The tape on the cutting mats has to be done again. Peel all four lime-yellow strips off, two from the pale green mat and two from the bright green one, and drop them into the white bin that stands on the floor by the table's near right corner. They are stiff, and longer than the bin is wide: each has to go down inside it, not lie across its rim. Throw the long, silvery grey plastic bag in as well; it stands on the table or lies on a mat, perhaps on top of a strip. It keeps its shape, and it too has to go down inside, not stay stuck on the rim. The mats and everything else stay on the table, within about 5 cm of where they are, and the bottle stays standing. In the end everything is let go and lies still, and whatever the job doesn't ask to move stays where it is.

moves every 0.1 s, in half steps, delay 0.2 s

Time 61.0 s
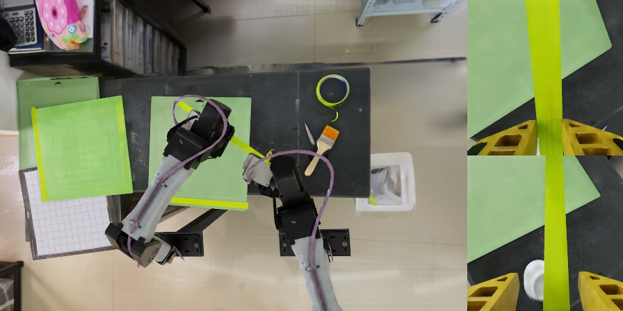C601 R478729244453578542550485585044 L450734264510599514552483584017

R496516522503504496500
R498516518503504496500
R501510515503504495495
R502506511503504495495
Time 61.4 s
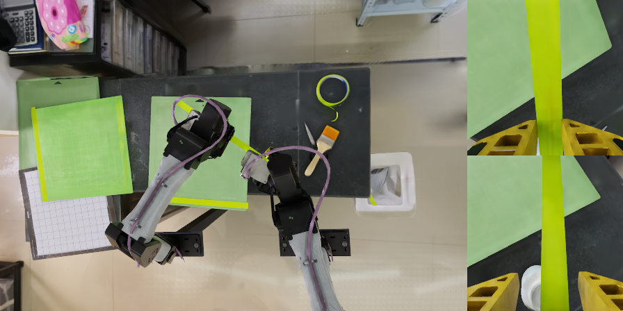C601 R476731246453577542551485585044 L450734264510599514552483584017

R502504511503504496490
R504504509501504496490
R504504509501504496490
R505504507501502496490
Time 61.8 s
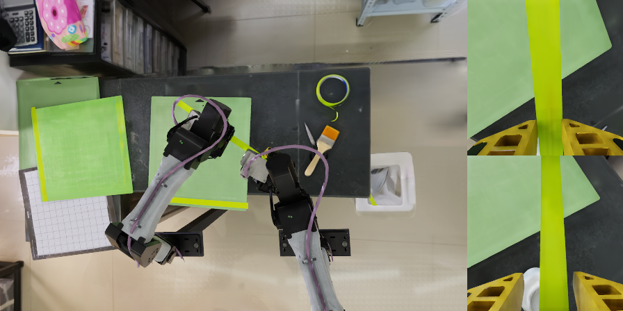C601 R476732247453577543551484584034 L450734264510599514552483584017

R503502505501502496490
R502500502500500498490
R500498502500500500490
R500498502500500500491
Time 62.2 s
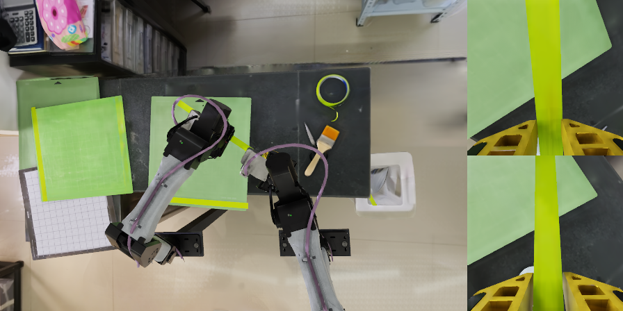C601 R477733247455578544552483584020 L450734264510599514552483584017

R500498502500500500492
R500496502502500500495
R500496500502500500495
R500496500502500500505
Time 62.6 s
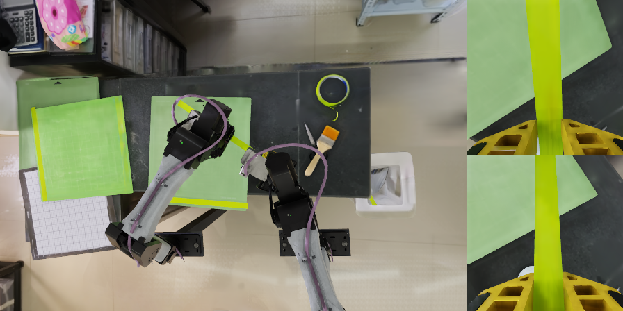C601 R477733247455578544552483584016 L450734264510599514552483584017

hold
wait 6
L500500500500500500526
L500500500500500500526
L500500500500500500515
